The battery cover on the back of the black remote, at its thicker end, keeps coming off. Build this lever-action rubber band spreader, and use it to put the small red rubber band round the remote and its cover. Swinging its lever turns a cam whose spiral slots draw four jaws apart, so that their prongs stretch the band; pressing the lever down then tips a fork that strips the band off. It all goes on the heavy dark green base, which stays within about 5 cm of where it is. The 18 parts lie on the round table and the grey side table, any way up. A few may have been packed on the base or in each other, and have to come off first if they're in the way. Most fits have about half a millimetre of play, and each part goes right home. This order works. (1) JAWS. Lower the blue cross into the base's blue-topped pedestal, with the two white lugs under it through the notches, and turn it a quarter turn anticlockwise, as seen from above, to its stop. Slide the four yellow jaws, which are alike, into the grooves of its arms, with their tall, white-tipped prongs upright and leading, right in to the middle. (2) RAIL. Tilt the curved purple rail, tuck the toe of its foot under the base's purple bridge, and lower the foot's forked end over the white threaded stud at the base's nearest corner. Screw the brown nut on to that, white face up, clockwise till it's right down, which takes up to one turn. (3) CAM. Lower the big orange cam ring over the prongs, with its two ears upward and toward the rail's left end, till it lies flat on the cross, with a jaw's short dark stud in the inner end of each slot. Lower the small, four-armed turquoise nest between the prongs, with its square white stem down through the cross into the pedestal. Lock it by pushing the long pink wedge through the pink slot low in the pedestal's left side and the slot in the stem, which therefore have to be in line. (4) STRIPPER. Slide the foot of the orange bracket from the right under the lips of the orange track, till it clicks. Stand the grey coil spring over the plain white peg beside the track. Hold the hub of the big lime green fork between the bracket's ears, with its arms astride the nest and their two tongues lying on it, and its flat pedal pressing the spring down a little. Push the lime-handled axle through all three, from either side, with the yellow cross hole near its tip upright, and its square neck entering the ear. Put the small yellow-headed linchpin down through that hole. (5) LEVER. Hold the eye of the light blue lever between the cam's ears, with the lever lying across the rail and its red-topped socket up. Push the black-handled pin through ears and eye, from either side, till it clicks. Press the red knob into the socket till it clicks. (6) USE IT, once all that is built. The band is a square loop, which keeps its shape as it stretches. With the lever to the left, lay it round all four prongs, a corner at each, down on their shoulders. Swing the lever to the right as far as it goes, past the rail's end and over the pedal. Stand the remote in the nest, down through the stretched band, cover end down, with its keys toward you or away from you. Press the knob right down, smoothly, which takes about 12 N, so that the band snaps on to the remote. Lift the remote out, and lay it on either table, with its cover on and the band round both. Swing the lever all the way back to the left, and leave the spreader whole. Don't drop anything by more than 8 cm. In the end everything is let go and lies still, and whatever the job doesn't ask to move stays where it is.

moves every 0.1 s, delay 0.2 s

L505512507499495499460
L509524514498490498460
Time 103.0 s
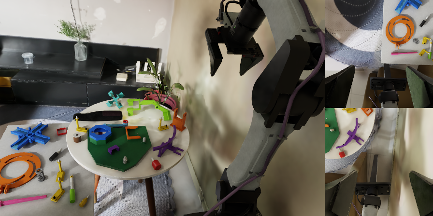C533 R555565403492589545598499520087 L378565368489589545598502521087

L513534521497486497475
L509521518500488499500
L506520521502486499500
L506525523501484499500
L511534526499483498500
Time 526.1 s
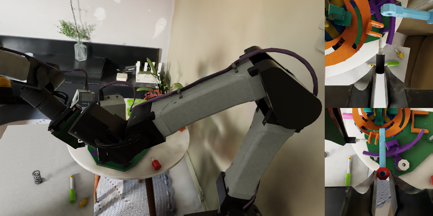C533 R476612369470551581594499535020 L452623378571570494531461413013

R499504500
R500507500499500500490
R500510501
R501512501498501499490
R501512501
R501512501
R501512500
R501512500
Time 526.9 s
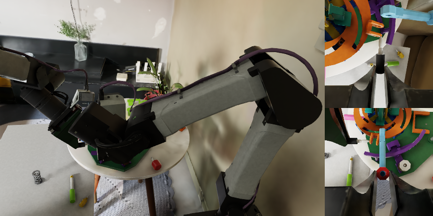C533 R476612369470550581594501535020 L452623378571570494531461413013

R501512500
R501512500
R501511499
R501509499
R501506499
R500503500
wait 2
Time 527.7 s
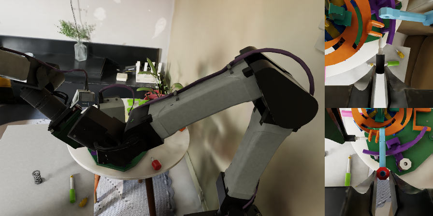C533 R476614369471551581594500534020 L452623379571570494531461413013

hold
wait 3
R497500498500501500490
R494501497500503500490
R492500496500505500490
R490495497501507501490
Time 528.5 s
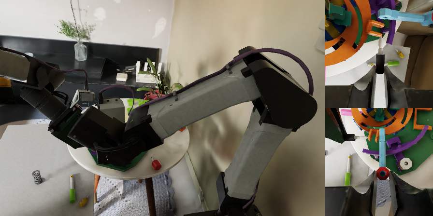C533 R476615369471552580594500534020 L452623379571570494531461413013

R491490497502508501490
R491489496502508501490
R491489496502507502490
R490489495502507502490
R489489495502507503490
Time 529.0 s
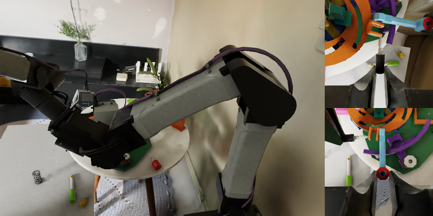C533 R474618369479554582597499526020 L452623379571570494531461413013

R488488494503507502490
R488488494502507503490
R487488493502506503490
R489488494502504504490
R490488494502502504490
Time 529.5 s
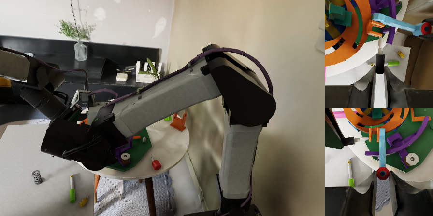C533 R472618368488554583599497516020 L452623379571570494531462413013

R491488494502500504490
R491488495502499503490
R492488495503499502490
R492488495503499502490
R492489495503499503490
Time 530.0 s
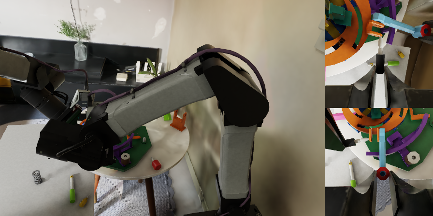C533 R471618368490554584599498513020 L452623379571570494531462413013

R492491497502499504490
R492493498501500504490
R492494499500500504490
R492495499500500504490
R497499500
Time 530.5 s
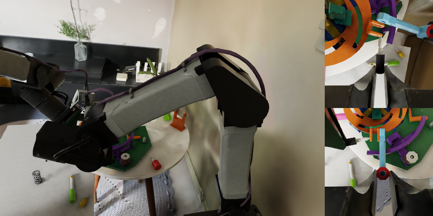C533 R471617367490552585599496514020 L452623379571570494531462413013

R509506504500501496490
R513507505500501494490
R512507505500501494490
R512507504500501495490
R510507503500501495490
R508505503500500496490
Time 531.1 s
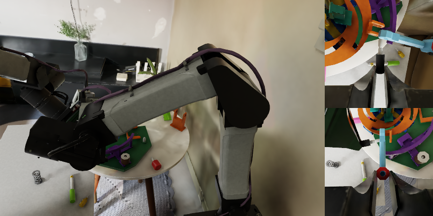C533 R466614366485551585599505515020 L452623379571570494531462413013

R506502502
R505502501
R503500500
hold
hold
